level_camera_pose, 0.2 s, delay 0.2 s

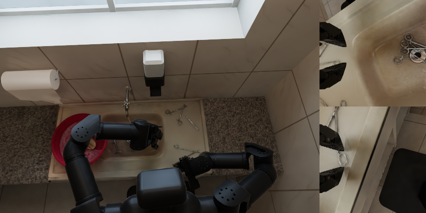R 112 1329 171, -8 98 20, -92 0 -39, 38. L -18 1244 280, 20 98 -7, 36 0 93, 39. Camera 1346, -1 92 38, 100 1 0
R528832293492598520408500461038 L496811320520598493536500593039

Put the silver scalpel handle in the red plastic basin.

R528828293492598519408500461040 L496811320520598493536500593040
